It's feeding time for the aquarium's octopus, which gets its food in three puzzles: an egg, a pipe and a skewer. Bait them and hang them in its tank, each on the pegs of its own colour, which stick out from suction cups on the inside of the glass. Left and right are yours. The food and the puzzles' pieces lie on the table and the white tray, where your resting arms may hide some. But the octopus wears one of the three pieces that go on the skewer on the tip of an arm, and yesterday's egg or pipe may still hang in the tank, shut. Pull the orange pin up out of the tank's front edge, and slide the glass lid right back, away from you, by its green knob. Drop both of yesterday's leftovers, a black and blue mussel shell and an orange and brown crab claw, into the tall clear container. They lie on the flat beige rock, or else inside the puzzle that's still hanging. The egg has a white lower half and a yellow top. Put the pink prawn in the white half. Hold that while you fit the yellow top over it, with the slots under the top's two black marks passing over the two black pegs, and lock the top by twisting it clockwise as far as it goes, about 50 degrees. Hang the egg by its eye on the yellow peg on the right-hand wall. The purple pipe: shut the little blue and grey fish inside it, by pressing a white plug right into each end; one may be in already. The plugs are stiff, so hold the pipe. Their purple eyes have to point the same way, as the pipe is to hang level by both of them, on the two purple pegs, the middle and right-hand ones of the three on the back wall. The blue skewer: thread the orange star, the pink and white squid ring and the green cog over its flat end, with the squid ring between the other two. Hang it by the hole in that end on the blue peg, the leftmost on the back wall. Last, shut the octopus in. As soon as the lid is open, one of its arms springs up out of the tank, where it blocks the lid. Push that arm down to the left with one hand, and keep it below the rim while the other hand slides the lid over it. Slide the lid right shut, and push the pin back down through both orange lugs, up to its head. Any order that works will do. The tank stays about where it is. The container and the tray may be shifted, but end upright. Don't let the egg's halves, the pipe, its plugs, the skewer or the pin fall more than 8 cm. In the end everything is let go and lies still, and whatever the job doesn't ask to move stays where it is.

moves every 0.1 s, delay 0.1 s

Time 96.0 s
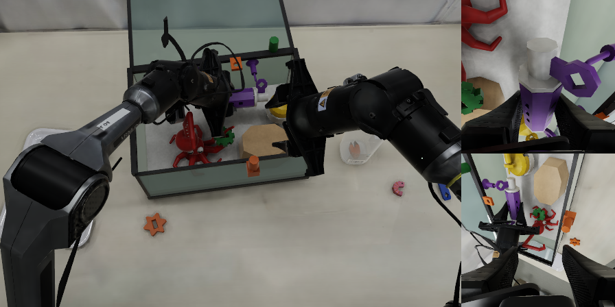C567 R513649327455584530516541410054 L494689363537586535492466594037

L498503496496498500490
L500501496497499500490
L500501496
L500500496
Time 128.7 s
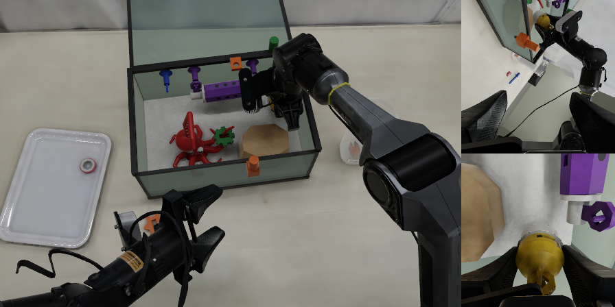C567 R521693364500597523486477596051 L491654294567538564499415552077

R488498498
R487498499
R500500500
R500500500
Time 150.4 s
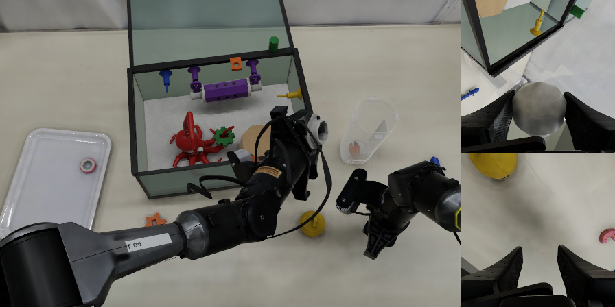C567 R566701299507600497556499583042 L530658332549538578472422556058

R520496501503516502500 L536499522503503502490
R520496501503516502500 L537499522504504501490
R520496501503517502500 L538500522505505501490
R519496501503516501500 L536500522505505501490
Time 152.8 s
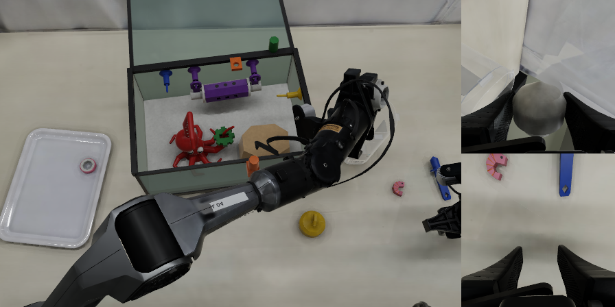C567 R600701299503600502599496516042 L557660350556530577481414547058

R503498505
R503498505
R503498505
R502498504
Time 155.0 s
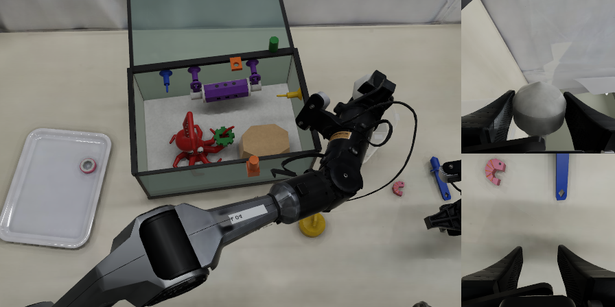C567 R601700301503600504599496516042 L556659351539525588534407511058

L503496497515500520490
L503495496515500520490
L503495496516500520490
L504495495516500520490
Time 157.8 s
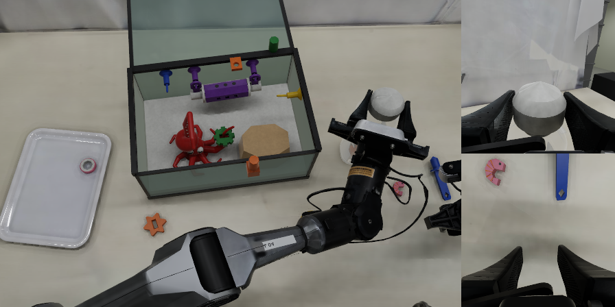C567 R601700301503600504599496516042 L564661347533495594594501467058

hold
R491502511502508501500 L492498497494501494490
R481504523503516501500 L485496495489502489490
R484503520502514501500 L487496495490501490490
R482503523503516501500 L486492494489501488490
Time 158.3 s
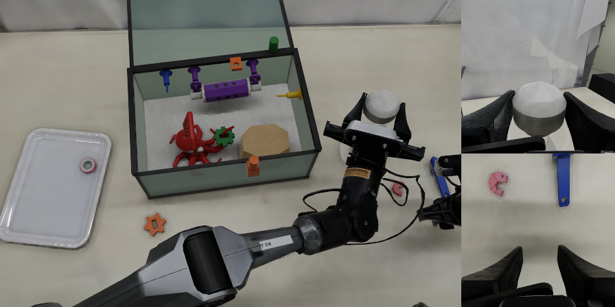C567 R597701304503600505600497507042 L561662346533499594594492467058

R479504526503518501500 L483492492486502486490
R474505531504522501500 L479496490482502483490
R473504532505523500500 L479497489481502481490
R474504531505523500500 L479498488481502481490
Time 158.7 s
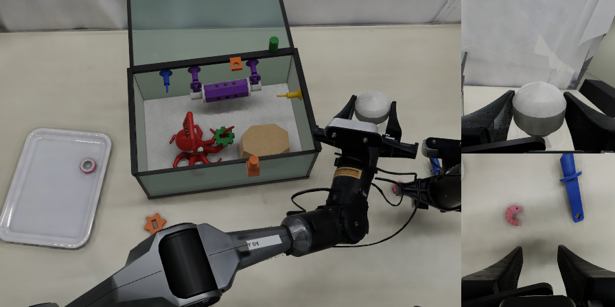C567 R589703313503600508599499485042 L556659343534505594591473468058

R475504530505523501500 L479499487481502481490
R484503520504515501500 L479500486481501481490
R493501510502507500500 L479500486481501481490
R498500503 L479501485481500481490
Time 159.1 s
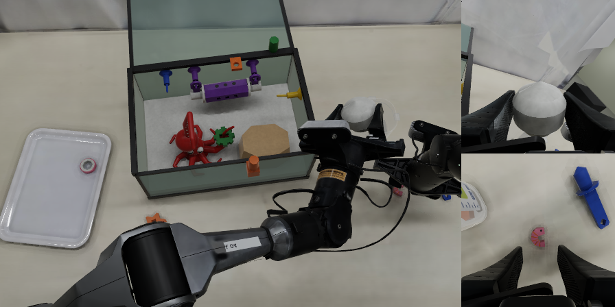C567 R582704321504599512593501463042 L549657339537514592582449475058

L479501484481500481490
L479502484481500482490
L480502484481499482490
L480502484481499482490
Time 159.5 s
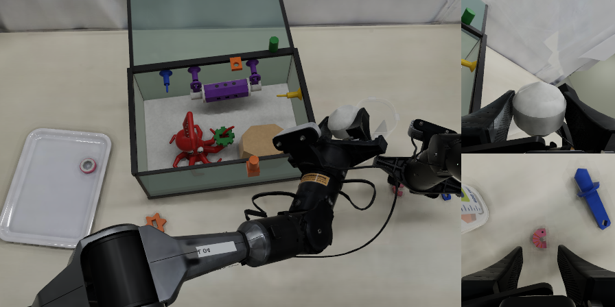C567 R582704322504599512593501462042 L543656334541522589568428487058

L479502484481499482490
L485503489487499488490
L487503490488499489490
L487503490488498490490
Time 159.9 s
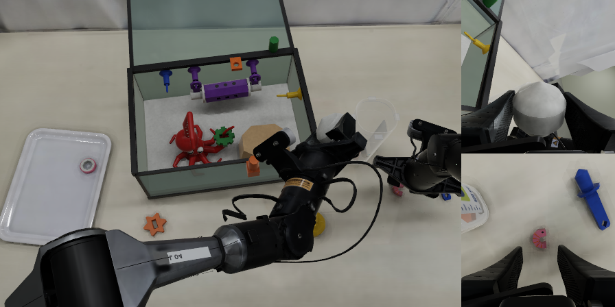C567 R582704322504599512593500463042 L538655330544527586553415500058

L486503490487499490490
L489503492491499493490
L491504493492499494490
L490505494492499495490
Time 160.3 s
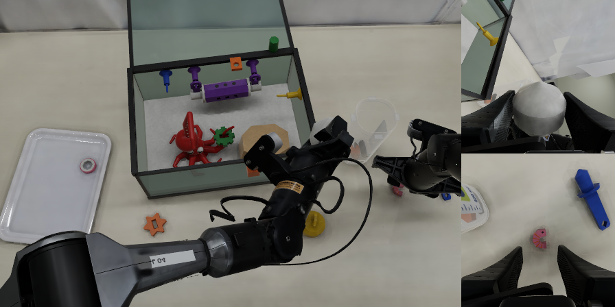C567 R582704322504599512593500463042 L534654327545531584542410510058

L490504493492499494490
L490503492491499494490
L490504493491499494490
L492504494493500496490
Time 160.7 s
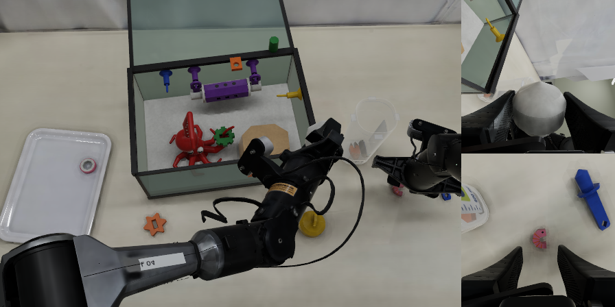C567 R582704322505599512593500463042 L532654326546532582536408516058

L494504496495500498490
L495505498497500500490
L496504498
L495504498
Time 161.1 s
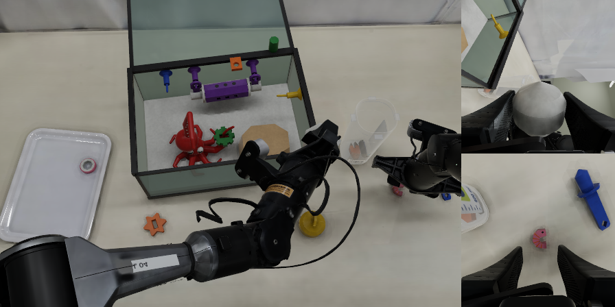C567 R582704322505599512593500463042 L532654325547533582533407519058

L496504499
L497503499
L498502500
L498501500
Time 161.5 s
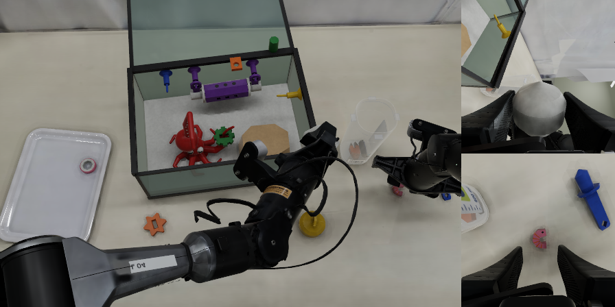C567 R582704322505599512593500463042 L531655324548535581533408520058

hold
hold
hold
hold
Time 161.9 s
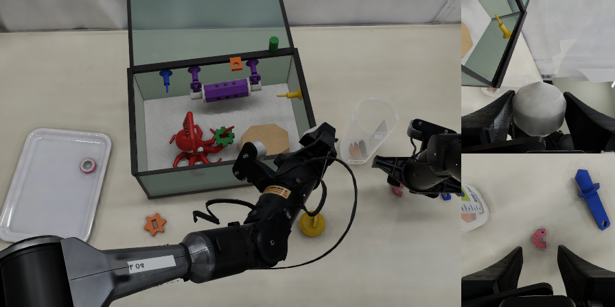C567 R582704322505599512593500463042 L531655324547535581533408520058

R501509501 L494500496495499494490
R501518502 L488500491489497489490
R501523503 L484499488485496484490
R502524503502500501500 L484498487484495483490
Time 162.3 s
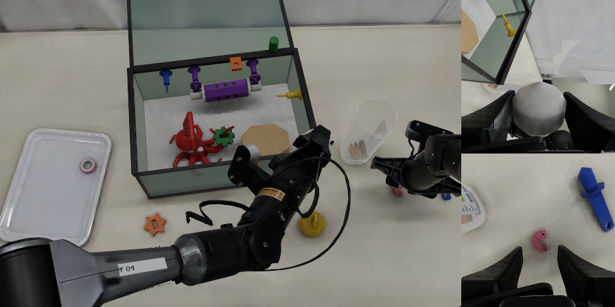C567 R582707322505599511593500463042 L528655322549537579527407527058

R502521501 L484499487484495482490
R501517500 L483500488483495482490
R501510499 L483501487483495483490
R501506498 L484500487483495483490
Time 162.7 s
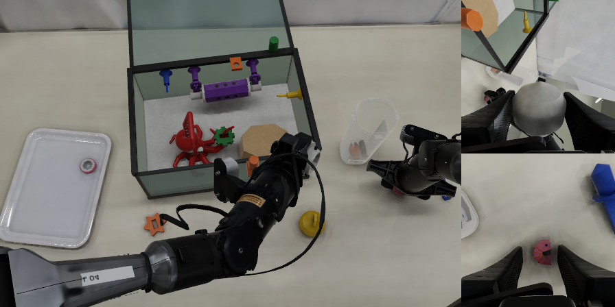C567 R582713324504599513593501464042 L523654317552541575507410544058

R502504497 L484499487483494483490
R502503497 L484500488483494483490
R501503497 L484500488483493483490
R501502497 L484501488483493483490
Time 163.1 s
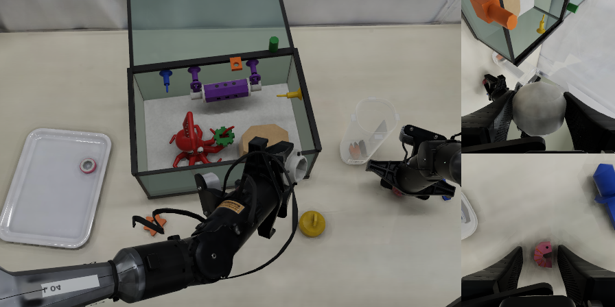C567 R582714324504599513593501464042 L517653313555543571487420558058

R501502497500501500460 L484501488483493484490
R501501498500501500460 L484501487482494484490
R501501499500500500473 L484501487482494484490
R501501499500500500481 L485501487482493483490
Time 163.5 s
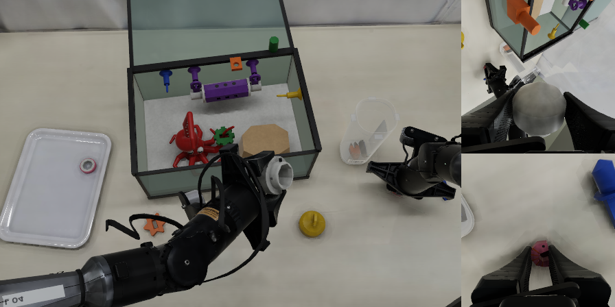C567 R582714323504599513593501463020 L511653308558545568469435570058

R500500499500500500481 L485501488482493484490
R500500499500500500481 L485501488482493484490
R501491499 L485501488482493484490
R501482499 L485501488483493485490
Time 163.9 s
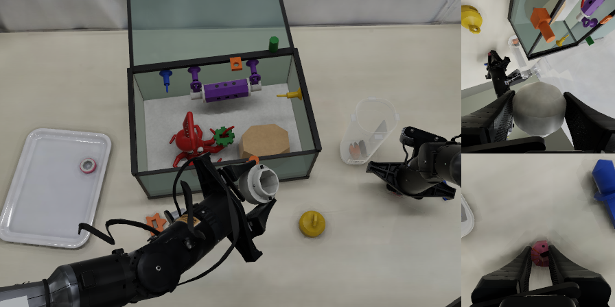C567 R582714323504599513593501463020 L506652304562546564454456577058

R500482499 L490501491487495489490
R500479499 L492502493488495490490
R500479502 L493502493489496491490
R500478503 L493502493490496491490
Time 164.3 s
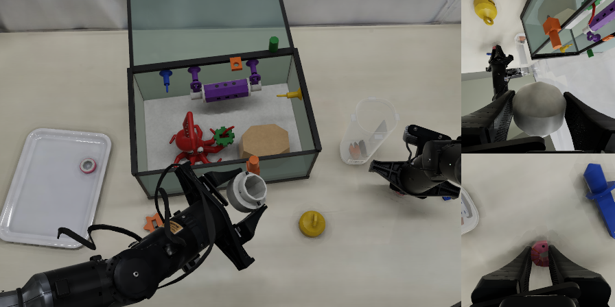C567 R582710322504599513593501464020 L502652301564546561444473578058

R500480503 L494501494491496493490
R499485503 L497501497494498495490
R499490503 L497501496494498496490
R499492503 L496502495493497495490
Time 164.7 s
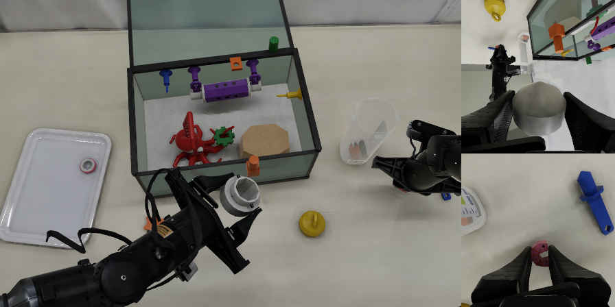C567 R582706322504599513593501464020 L500652300565546560440483578058

R499493503 L495502494492497493490
R499493503 L494502494491497492490
R499493503 L495502494492497494490
R499494503 L498501496495499496490
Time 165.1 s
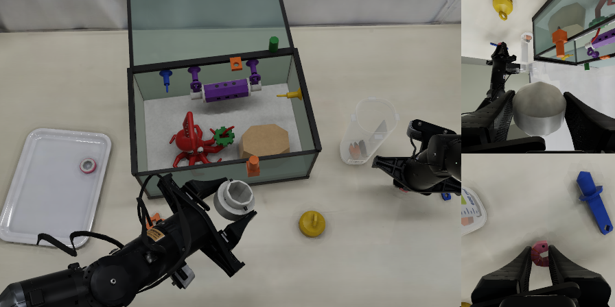C567 R582706323504599513593501464020 L498652298566546559436494577058

R500496502 L500501499497499498490
R500498501
hold
hold
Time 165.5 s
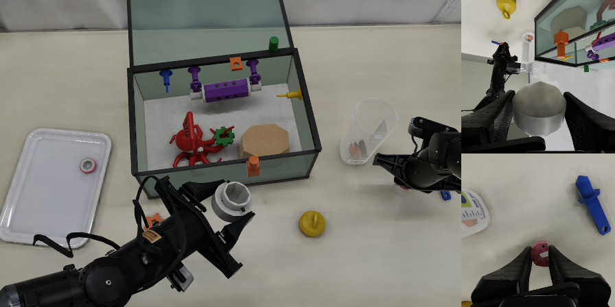C567 R582704323504599513593501463020 L497652297567546559435497576058

hold
hold
R489490498502499503490 L500501504501497501490
R477480495504497507490 L499502508503494502490
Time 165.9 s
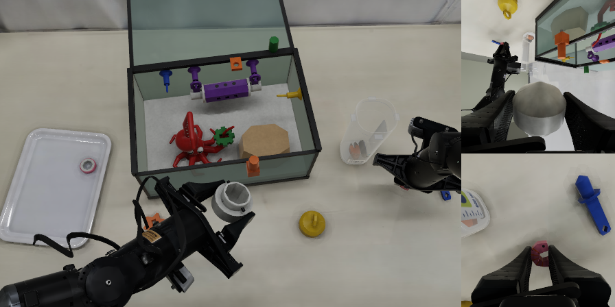C567 R582703323503599514593502463020 L497652297567546559435498576058

R470474492505496510490 L498502513505492503490
R465475489504492511490 L499501510504493502490
R463477487504490511490 L500499507502496501490
R467481488503489509490 L502498503
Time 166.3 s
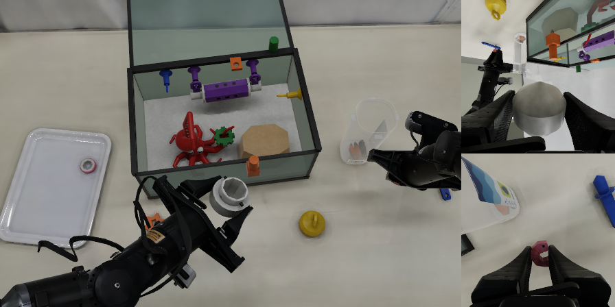C567 R573694322493598521594514469020 L496653300562546564431493572058

R467482488504487509490 L502497502
R466481489505485508490 L502498502
R473486490504487506490 L502498502
R472485490504486507490 L502498502
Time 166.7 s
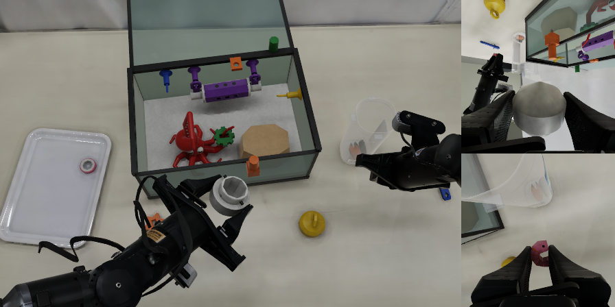C567 R562685319478594525596526486020 L496653300561545565430494571058

R469482490505484507490
R475488491504488505490
R474486492505487506490
R472483492506485506490
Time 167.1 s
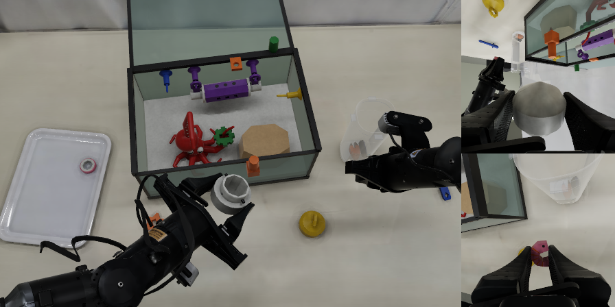C567 R554680317469591527595532500020 L496652301561545565429493571058

R467479491508482507490
R465477490509481508490
R465476491510480508490
R465475493511480508490
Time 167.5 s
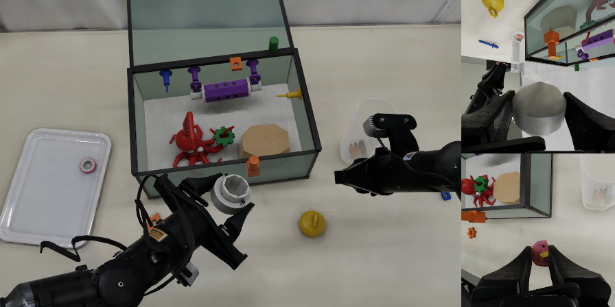C567 R544673315457586528590539521020 L496652301561545565430493571058

R466474493511481508490
R466474493512482508490
R466473493512482509490
R466473493512482509490
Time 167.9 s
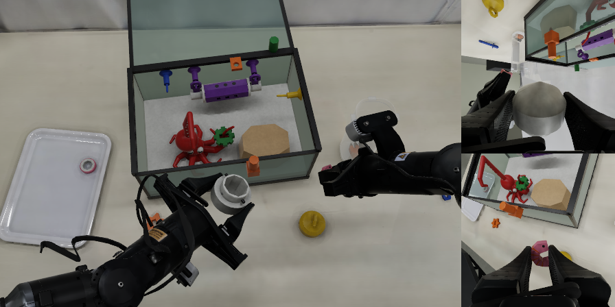C567 R534665312443577528579542544020 L496652301561545565430493571058

R467473492513482509490
R467472492513482509490
R467472492513482509490
R466471492513483510490
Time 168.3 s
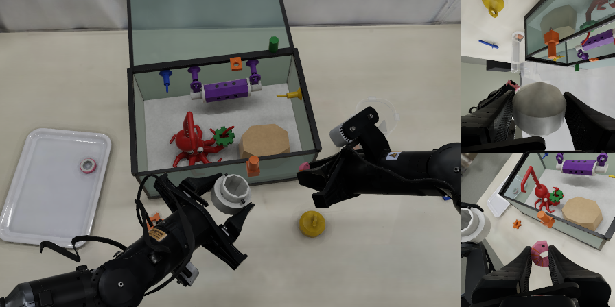C567 R523656309430567525563542565020 L496652301561545565430493571058

R466471491514484510490
R467471491514484511490
R467470491513484511490
R469472492512486511490
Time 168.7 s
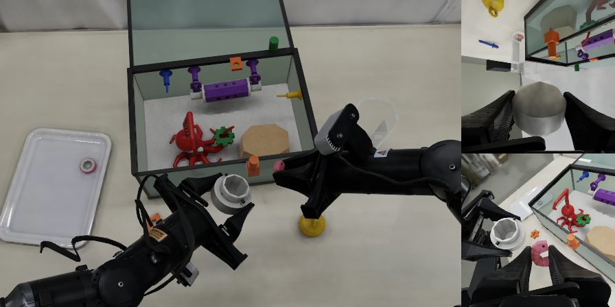C567 R512646306419554520545537581020 L496652301561545565430493571058

R476481494508490508490
R479488495506492507490
R481490496505493506490
R482491497505493506490
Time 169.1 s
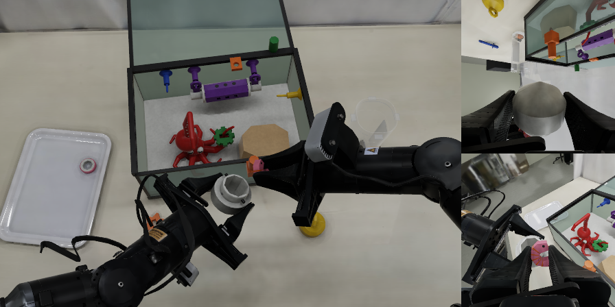C567 R505638303411544516531531590020 L496652301561545565430493571058

R485493499504495505490
R489501499502497503490
R491506499
R493511500
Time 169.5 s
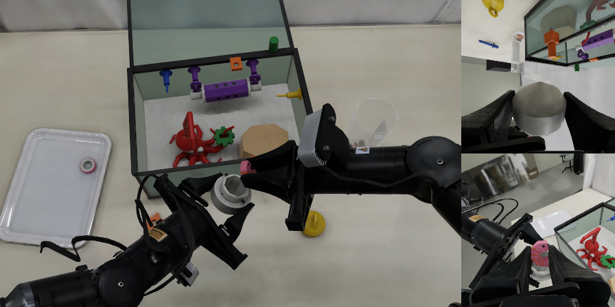C567 R501635301408538512523527593020 L496652301561545565430493571058

R494515501
R495517501498501499490
R495516501
R497514502
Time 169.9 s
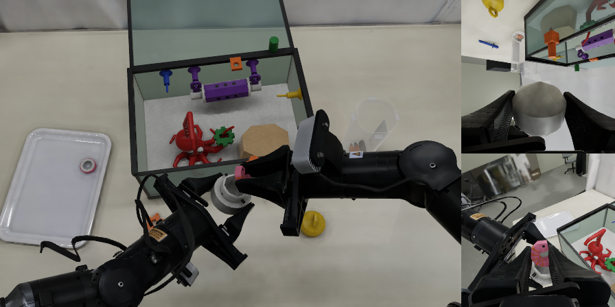C567 R499637300408537512522526594020 L496652301561545565430493571058

R498511503
R499510503
R499510503
R499509503
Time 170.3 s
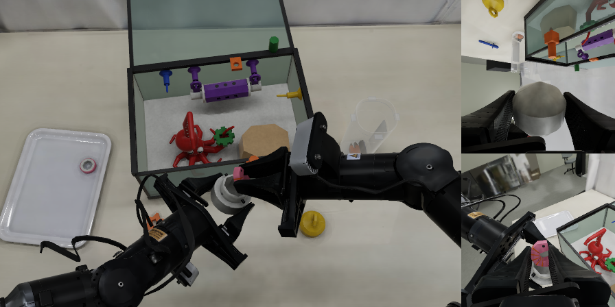C567 R498638300408537512522526594020 L496652301561545565430493571058

R499510503
R499508502
R499504501
hold
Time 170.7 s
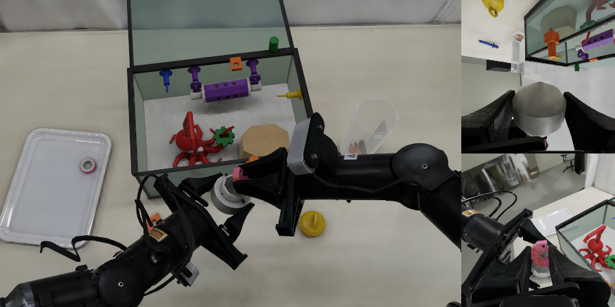C567 R498640301408538512524528593020 L496652301561545565430493571058

hold
hold
R499502498
R498505497
R497506497
